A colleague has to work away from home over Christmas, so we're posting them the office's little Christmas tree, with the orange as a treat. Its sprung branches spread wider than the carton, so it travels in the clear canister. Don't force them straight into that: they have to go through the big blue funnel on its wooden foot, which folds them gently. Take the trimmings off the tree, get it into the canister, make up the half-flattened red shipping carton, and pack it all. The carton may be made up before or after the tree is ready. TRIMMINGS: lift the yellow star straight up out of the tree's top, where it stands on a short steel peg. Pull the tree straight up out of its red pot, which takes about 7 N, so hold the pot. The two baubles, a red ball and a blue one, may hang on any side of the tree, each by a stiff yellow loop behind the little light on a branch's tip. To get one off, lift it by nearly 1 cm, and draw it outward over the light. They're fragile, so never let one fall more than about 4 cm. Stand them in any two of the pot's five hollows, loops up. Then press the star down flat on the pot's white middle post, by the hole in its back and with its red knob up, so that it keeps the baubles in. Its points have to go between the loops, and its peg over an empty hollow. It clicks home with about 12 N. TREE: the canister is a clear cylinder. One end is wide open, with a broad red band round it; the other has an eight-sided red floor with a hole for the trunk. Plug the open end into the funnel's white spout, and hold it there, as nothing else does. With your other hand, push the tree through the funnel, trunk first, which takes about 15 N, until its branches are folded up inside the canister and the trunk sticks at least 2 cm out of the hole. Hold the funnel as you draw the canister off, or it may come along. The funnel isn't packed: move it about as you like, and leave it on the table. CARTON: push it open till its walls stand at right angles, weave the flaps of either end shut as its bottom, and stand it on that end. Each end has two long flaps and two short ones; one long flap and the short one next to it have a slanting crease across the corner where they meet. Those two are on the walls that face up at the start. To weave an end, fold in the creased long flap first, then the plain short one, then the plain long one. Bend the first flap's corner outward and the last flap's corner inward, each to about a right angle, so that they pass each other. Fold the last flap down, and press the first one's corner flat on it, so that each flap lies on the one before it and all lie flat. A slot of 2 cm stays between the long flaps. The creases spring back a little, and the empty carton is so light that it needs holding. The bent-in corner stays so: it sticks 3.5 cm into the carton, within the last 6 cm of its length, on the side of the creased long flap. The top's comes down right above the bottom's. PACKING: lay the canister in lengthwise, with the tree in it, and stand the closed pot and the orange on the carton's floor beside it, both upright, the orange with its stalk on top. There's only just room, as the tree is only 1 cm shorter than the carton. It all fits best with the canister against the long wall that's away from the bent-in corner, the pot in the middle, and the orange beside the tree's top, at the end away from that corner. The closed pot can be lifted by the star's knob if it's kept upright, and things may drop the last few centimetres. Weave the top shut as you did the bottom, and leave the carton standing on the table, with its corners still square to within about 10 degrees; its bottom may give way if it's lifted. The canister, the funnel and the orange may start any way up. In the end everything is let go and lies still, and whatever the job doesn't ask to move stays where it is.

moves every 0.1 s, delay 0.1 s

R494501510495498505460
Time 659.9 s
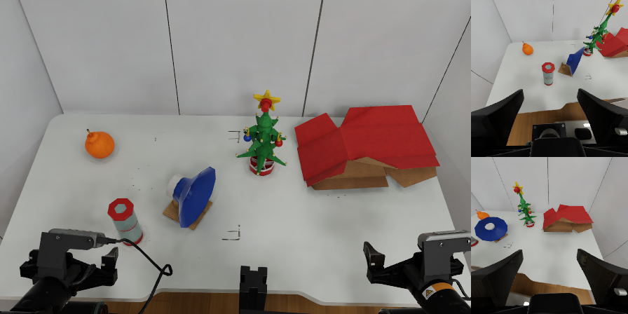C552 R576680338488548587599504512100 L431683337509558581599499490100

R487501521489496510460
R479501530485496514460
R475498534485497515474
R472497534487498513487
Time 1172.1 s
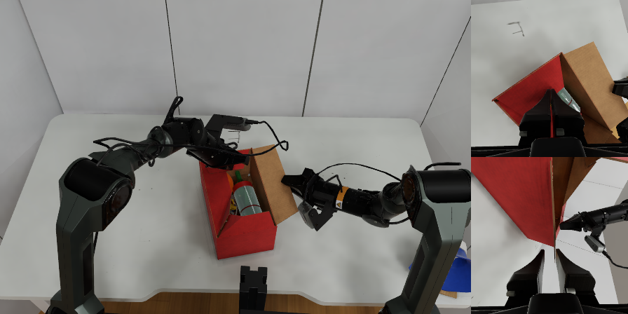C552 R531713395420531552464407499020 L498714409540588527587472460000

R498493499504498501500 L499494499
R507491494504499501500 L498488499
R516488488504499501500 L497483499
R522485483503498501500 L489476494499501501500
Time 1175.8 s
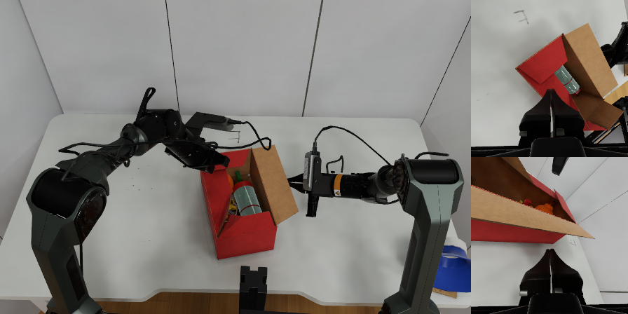C552 R532725404417542537507443582000 L486704399538591519586474456000

R497494501504497500500 L500484503503499498500
R497494501504497500500 L500484503503499498500
R495489501504498500500 L500485503503499498500
R493484501504498500500 L500484504503499498500
R492479501504498501500 L499484504503499498500
R492476501504498501500 L499485503503499498500
R492475501504497501500 L500485503503499498500
R492476500504497500500 L500485503503499498500
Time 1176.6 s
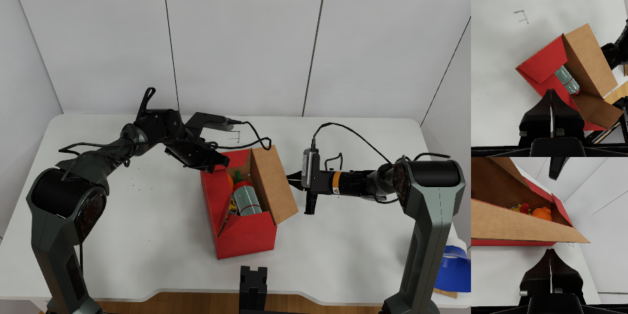C552 R531721404417542537508443582000 L486704399538591519586474456000

R491472501504497500500 L500484503503499498500
R489469502504497500500 L499484504503499498500
R487467501504498500500 L499485504503499498500
R486467499504498500500 L499484504503499498500
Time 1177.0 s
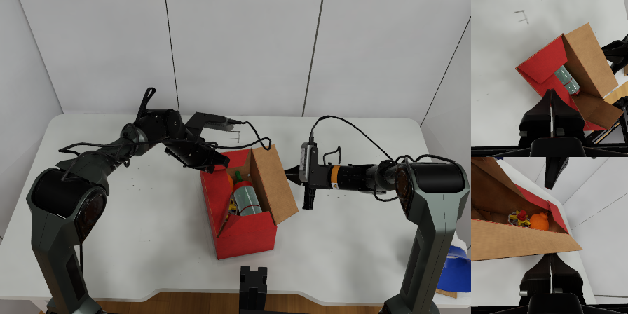C552 R529715404417542536508444582000 L486704399538591519586474456000

R483468496504497500500 L500484503503499498500
R481469495505497500500 L500485503503499498500
R478474495505498500500 L500485503503499498500
R475477495506498501500 L499484504503499498500
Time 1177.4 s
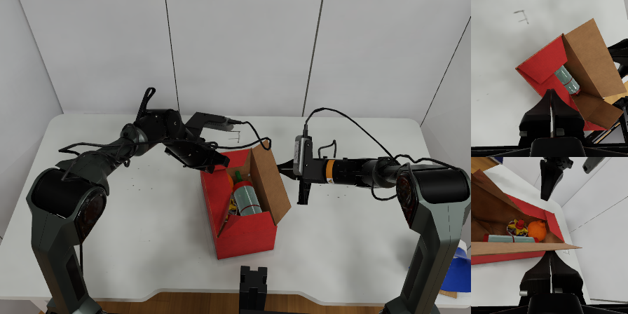C552 R524709403417543536507444582000 L486704399538591519586474456000

R472482495503499502500 L499485503503499498500
R471485494501500502500 L500485503503499498500
R471491493496503502500 L500484503503499498500
R472494493492506503500 L500484503503499498500
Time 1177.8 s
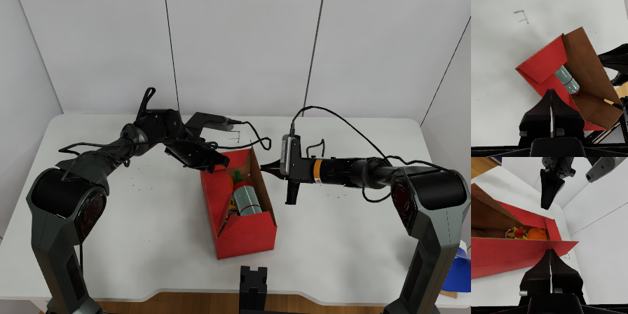C552 R517707402418544537508445583000 L486704399538591519586474456000

R474499493488509504500 L499485504503499498500
R476503493486510505500 L499485504503499498500
R479508493485511505500 L499484504503499498500
R481512493484511504500 L500484503503499498500
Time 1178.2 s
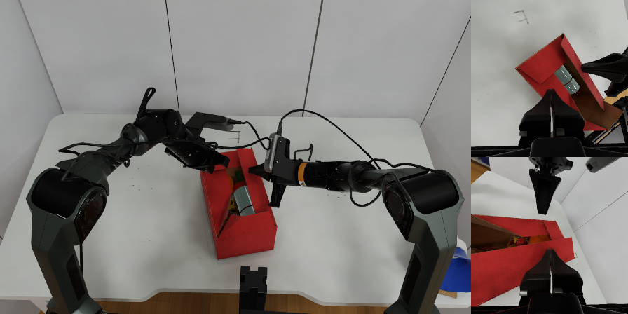C552 R510709401422547541520458588000 L486704399538591519586474456000

R482517495485510503500 L500485503503499498500
R483520497487508502500 L500485503503499498500
R488514498493504501500 L499484504503499498500
R492507499 L499485504503499498500
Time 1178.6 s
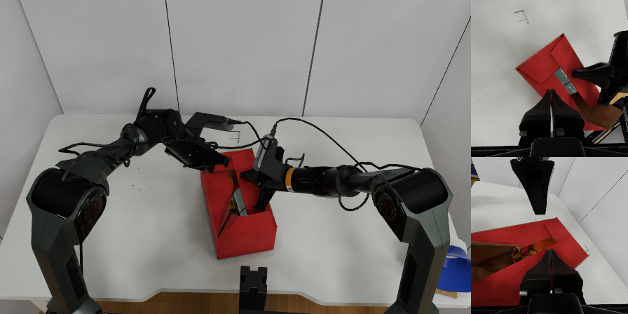C552 R505713400425551542534474591000 L486704399538591519586474456000

R500497497504496498500 L500485503503499498500
R506491496508493497500 L500484503503499498500
R509486496510492497500 L500484503503499498500
R510480495511491497500 L500485503503499498500
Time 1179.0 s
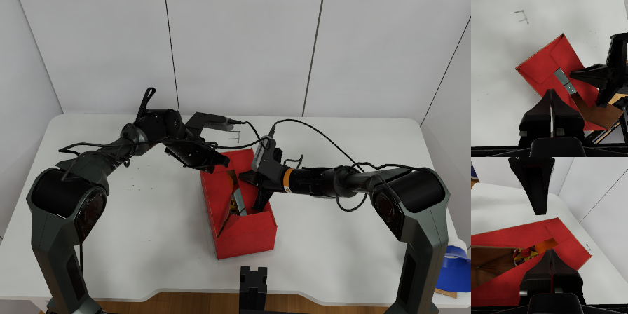C552 R505714400425551542533474591000 L486704399538591519586474456000

R511470497509493499500 L499485504503499498500
R512461497507495501500 L499484504503499498500
R521463503504500503500 L499484504503499498500
R528468508502504504500 L500484503503499498500
